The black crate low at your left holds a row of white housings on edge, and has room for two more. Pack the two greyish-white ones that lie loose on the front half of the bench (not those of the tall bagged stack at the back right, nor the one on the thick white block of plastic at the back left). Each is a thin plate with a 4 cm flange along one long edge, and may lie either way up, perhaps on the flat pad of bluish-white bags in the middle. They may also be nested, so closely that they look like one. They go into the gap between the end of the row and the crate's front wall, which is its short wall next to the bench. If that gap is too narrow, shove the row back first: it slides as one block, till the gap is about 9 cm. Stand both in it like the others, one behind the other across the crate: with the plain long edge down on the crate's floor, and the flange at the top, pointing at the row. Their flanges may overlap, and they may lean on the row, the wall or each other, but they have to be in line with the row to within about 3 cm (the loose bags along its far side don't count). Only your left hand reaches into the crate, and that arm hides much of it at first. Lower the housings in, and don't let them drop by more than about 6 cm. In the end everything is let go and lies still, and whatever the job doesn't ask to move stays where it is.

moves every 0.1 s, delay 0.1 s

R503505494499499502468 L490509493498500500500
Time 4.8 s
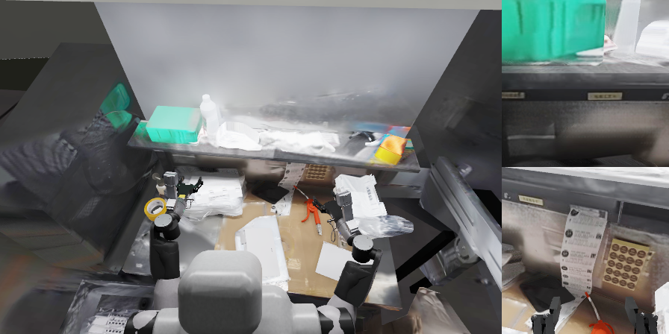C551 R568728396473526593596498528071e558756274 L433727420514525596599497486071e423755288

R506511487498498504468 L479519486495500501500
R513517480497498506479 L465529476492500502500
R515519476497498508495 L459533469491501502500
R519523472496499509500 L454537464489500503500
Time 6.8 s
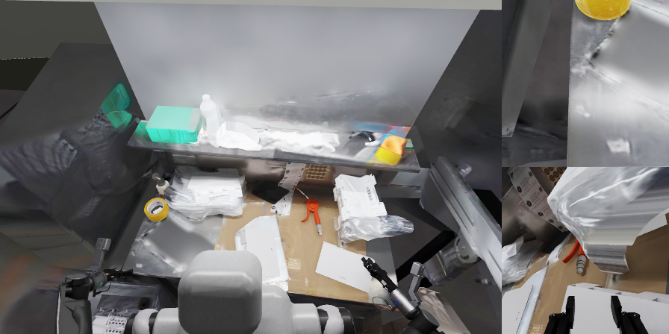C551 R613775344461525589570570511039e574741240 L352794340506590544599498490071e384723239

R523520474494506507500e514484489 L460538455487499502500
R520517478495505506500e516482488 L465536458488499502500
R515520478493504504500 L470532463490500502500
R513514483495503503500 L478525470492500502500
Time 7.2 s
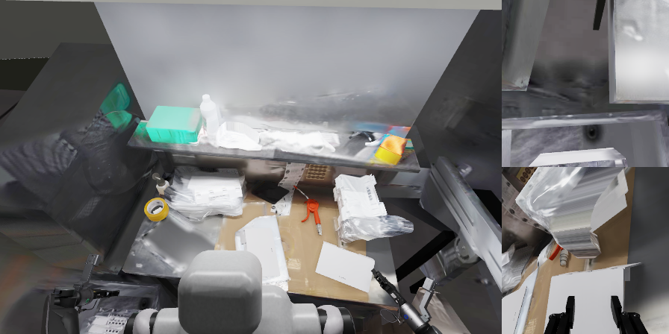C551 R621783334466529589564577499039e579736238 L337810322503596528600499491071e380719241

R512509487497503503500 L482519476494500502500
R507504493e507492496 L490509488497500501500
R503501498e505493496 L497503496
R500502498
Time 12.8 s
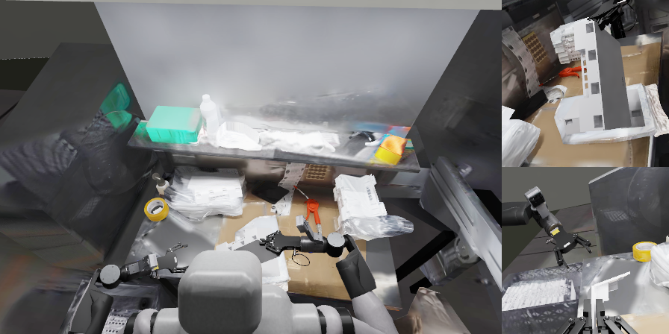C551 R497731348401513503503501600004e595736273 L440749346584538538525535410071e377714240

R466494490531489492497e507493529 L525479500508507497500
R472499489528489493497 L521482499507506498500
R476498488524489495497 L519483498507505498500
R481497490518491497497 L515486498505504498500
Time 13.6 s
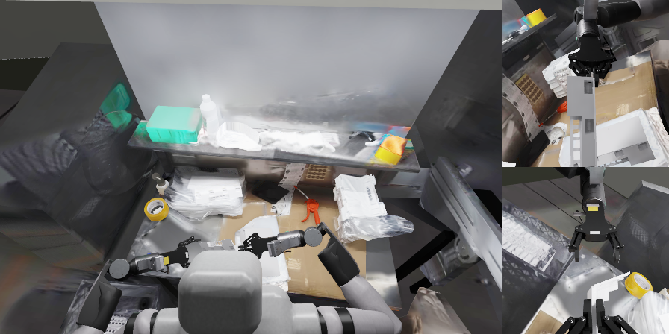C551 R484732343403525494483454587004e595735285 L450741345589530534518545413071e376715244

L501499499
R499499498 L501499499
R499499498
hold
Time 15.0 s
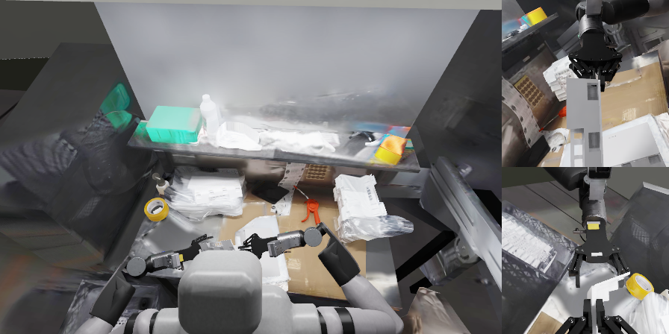C551 R484732342403524494483455588004e596735285 L464746351589528535519546413071e374719252

L512502506
L503500503
L499501502
L499501502
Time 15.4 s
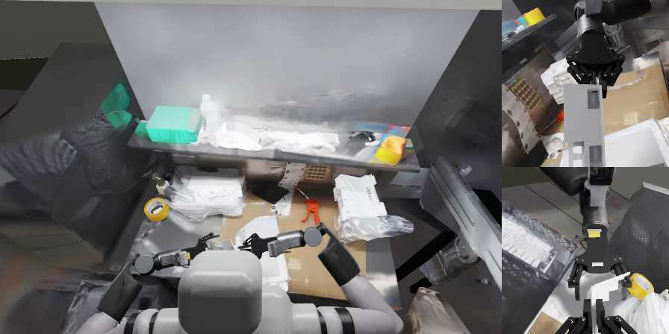C551 R484732342403524494483455588004e596735285 L467746352590528534519546413071e374720255

L499501502
L499501502
L499501501
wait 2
L499501501501500500460
L500500500501500500460
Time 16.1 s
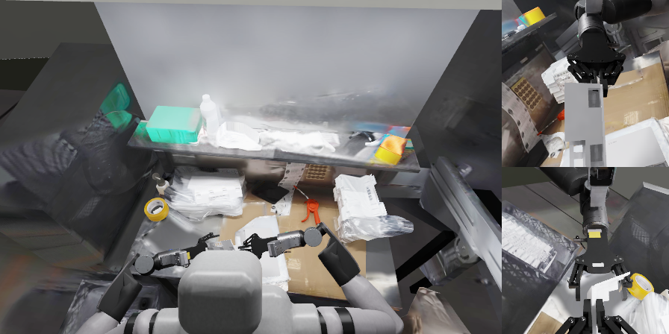C551 R484732342403524494483455588004e596735285 L466746352589528535519547414057e374720255

L500499500500500499460
L500499500500500499460
L501499500500500500460
L501499500500500500460
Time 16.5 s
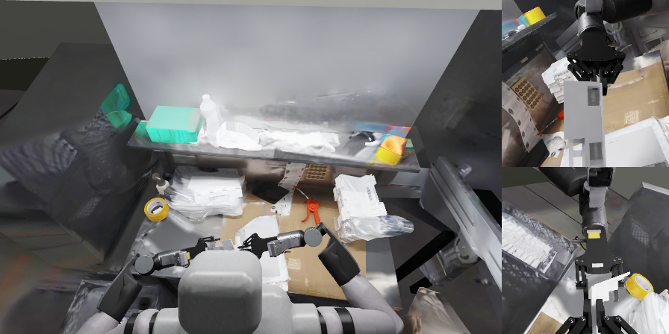C551 R484731342403524494483455588004e596735285 L466746352589528535519546414043e374721255

hold
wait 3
R500500500500500499514
R500500500500500499513
R500500500501500500510
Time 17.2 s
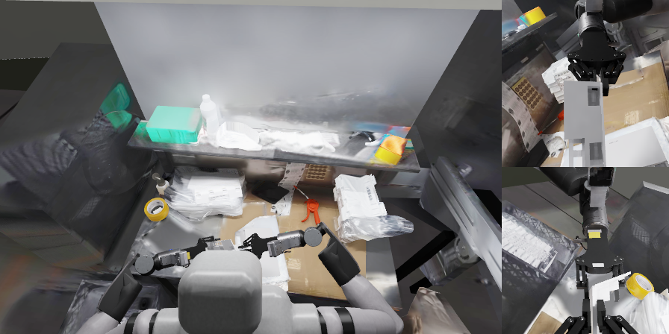C551 R484731342403524493483455588014e596735285 L466746352590528535519547414043e374721255

hold
hold
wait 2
R508498501
R515496501
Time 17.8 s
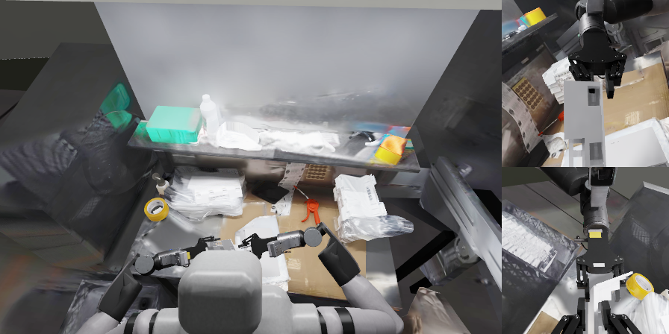C551 R485731342403524494483454587016e597733285 L466746352590528535519547414043e374721255

R521496502
R524496502e518479494
R516508502497501495500e517478500 L487500509498493497490
R507521502495501489500 L475500518495486495490
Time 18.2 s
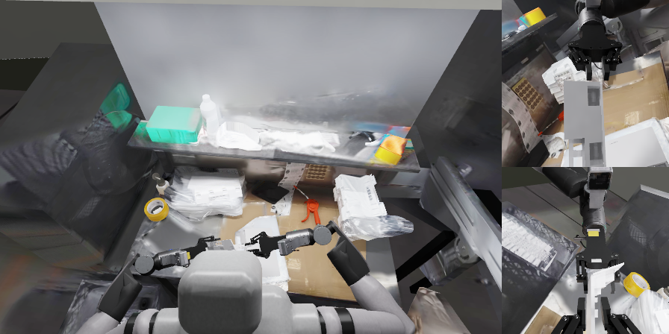C551 R493732343404529494481458589016e601728284 L463745354588526540526544414042e376721252

R498526500495501487500 L458503524491478492490
R493527500495502486500 L448503527490474490490
R490527498495502487500 L439507525490471489490
R488525497496501488500e497499517 L436507523490470487490
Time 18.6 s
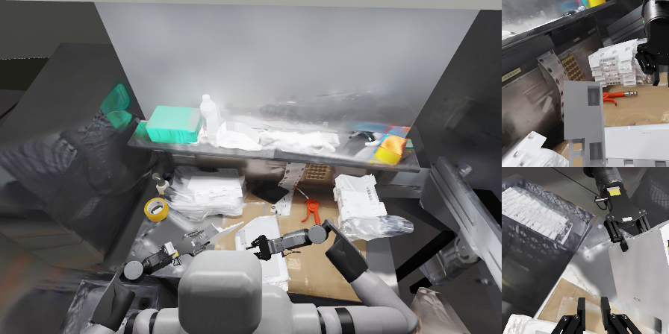C551 R491743344411546494477468592016e602726288 L445746364574521564557529424042e381722243

R488525497495502488500e496499518 L435508520491469485490
R490525497496502487500 L435506517492469484490
R490524497496502488500 L434505514493469484490
R489524496496503489500 L433503512495469485490
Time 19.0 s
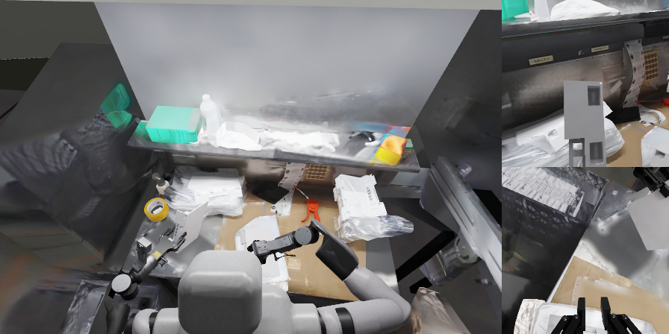C551 R488755343422563495476479595016e600727294 L418748371543517589590504456042e392726233

R489524495496503489500 L433501508496470486490e534519487
R489523494496503489500 L432498506496471488490e532520493
R490521495497504489500 L432492504496472492490
R490521494498504489500e489502518 L433490501495474495490
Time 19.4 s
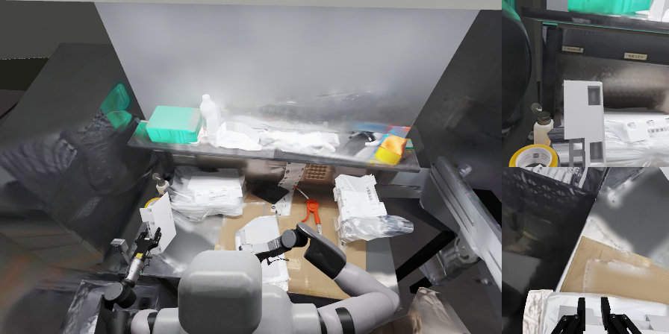C551 R486768342436577497482489598016e595730301 L385749373500521598599485503042e402733230

R490518494499503491500e490501517 L434491498494477498490
R492516495499502492500 L434491496492478500490
R493514495499502493500 L434495493489479501490
R494512496499503494500 L435497492488481501490e492513525
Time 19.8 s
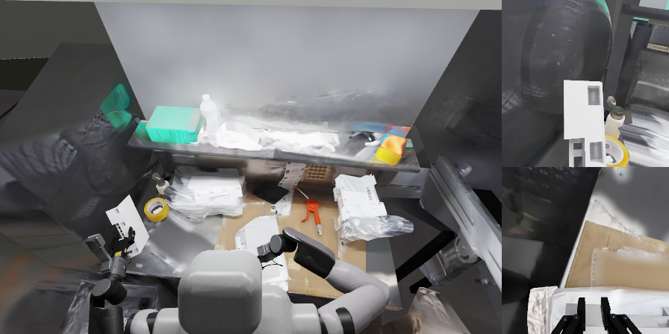C551 R484775340446584499486492599016e591731306 L358749369470537588592488536042e402737236

R495509496500502495500 L435506487485482499490e490514530
R495507497500501496500 L436512484484482496490
R496503498 L443521479483483492490
R497500499 L449529476483483489490
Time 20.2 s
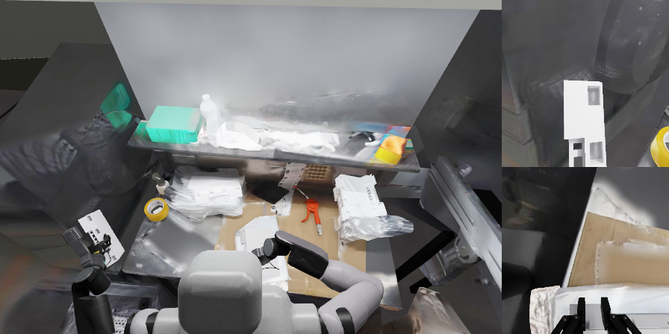C551 R483778339451587500487493599016e588732308 L333758360455562565579493561042e398742248

R498500499 L460539471485483485490
R498500499 L471545469487483481490e497507529
R498500499 L485551465490481479490e506510523
L493551463493481481490
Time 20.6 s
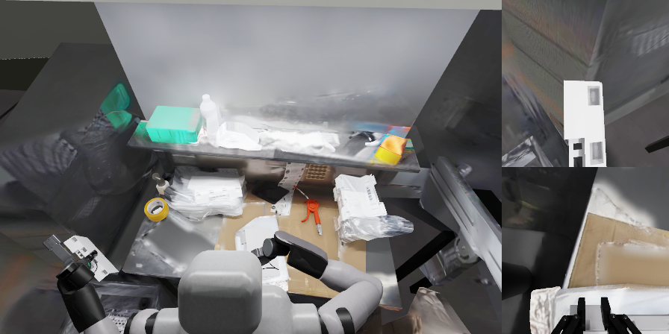C551 R483778339451587500487493599016e588732308 L324777345461583541558487581042e400746259

L508553463498479481490
L515551461500476482490e527513499
L520543464501476485490e524508487
L517536460500478490490
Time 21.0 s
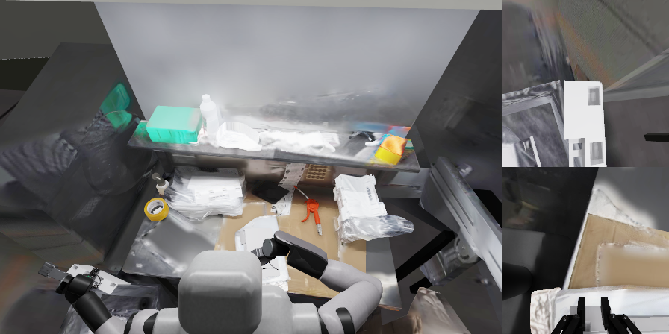C551 R483778339450587500487493599016e588732308 L330796330470591529524477594042e409751261

L517526469501482493490
L515519475500485494490
Re502496502 L508509489500492497490e504498487
Re502496502 L503502498e496496487
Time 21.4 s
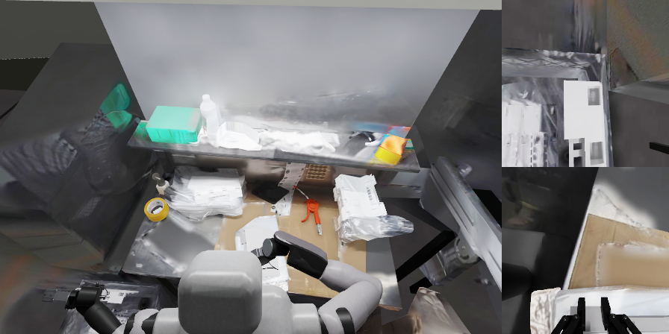C551 R482777339450587499487493599016e588732308 L335803322471592525505475597042e415753258

R502500501 L500499498
hold
hold
hold
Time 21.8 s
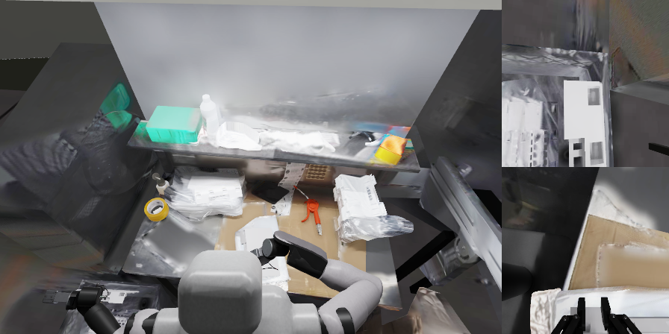C551 R482778339450587500487493599016e588732309 L334802322471592525506476597042e414752256

hold
hold
hold
R500511500 L500509501
R500522500 L501517503499500500490
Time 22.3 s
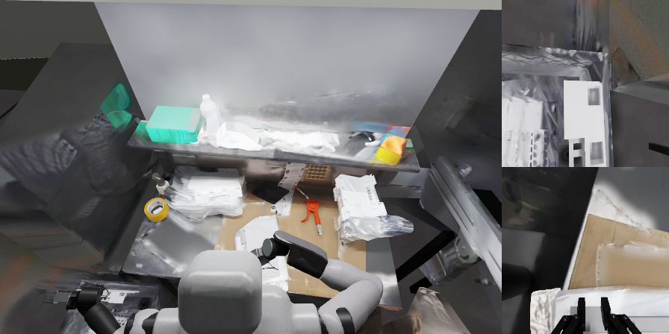C551 R482779339450587500487492599016e588732308 L334803322470592525506476597042e414752256

R503533498499501500500 L504527503497500500490
R505537498 L504532506497500500490e497499501
R518524496500498501500 L505537507497501499490e496500504
R529509495501495502500 L504539506496501500490
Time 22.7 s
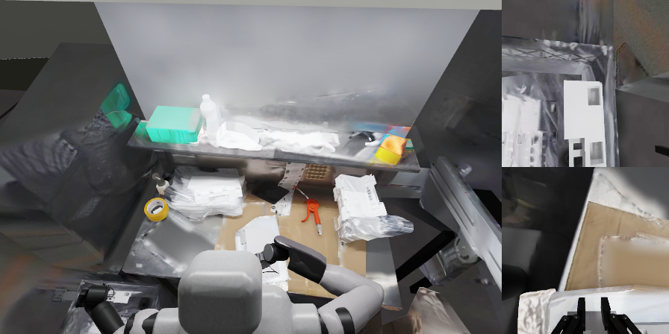C551 R486790339448586500484491598016e592731302 L335817324470593521506480598042e414752258

R534502498503494502500 L505541507496500500490
R534501497503493501500 L505541507496500500490
R534501498503493502500 L503540506496500499490
R534501500503493503500 L502540506496500499490
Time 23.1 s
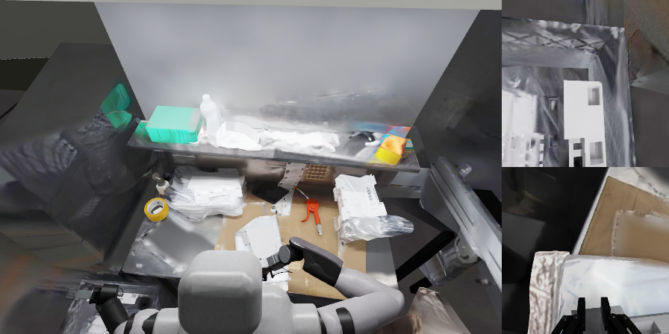C551 R499790338444583497474485595016e602723296 L336834327470594515506486599042e411753262

R536502502503493502500 L501536505496500500490
R536502504503493502500 L502532504497500500490
R532502505502494502500e510486488 L501524502
R528503505502494501500e507490490 L501519501498500500490
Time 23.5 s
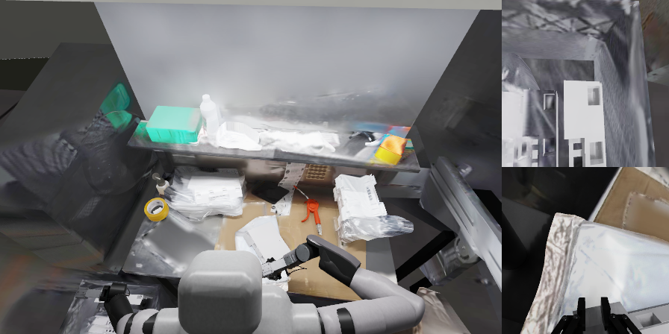C551 R510790339441581495465481592016e607716291 L337845328469594513506489599042e409752268

R521502504502495501500 L500515501
R518502504501497501500 L500514502
R511492500501499502500 L499514501
R506482497502500502500 L500514500499500500490
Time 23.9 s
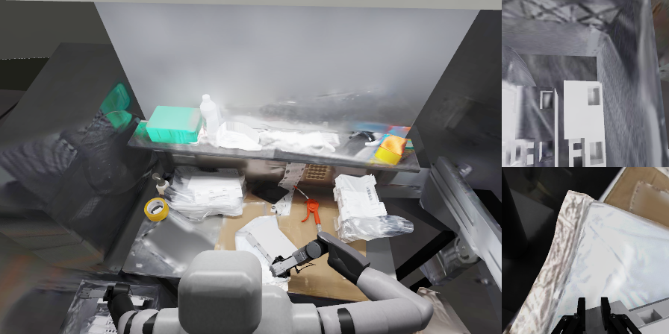C551 R517788340439579494461477589016e611708287 L336852328469594511506490599042e408752271

R513473495509500506500 L500508501
R523470495514501510500 L500502501
R538488496518502512500
R544503499521501515500
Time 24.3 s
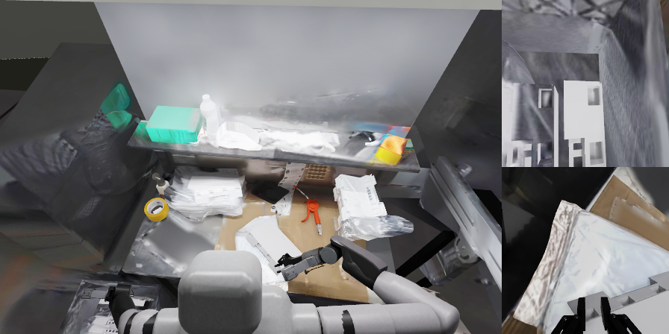C551 R523777342426567511468451581016e615696282 L337853328469595510506491599042e407752272

R545512496517502514500
R540512498515502512500
R530509498512501510500
R523507499509502508500
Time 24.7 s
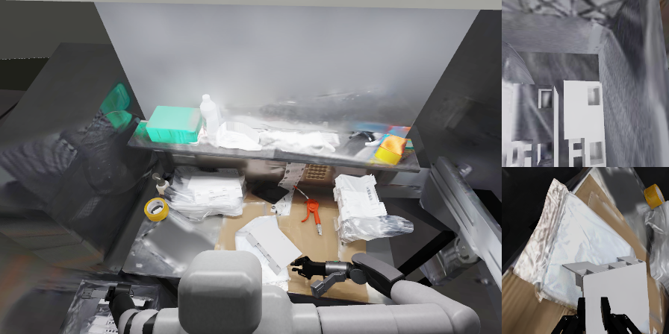C551 R540779343415544528483426565016e616688279 L337853328469595510506491599042e407752272

R510505499504501505500
R502504498
hold
hold
